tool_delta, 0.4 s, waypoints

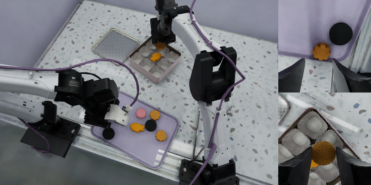R 95 627 568, -7 84 54, 99 1 11, 44. L -141 665 230, 30 95 -7, -29 2 -96, 54. Camera 718, 0 89 45, 100 0 0

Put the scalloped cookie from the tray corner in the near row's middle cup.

R500510497496500503456 L502508501495502504501
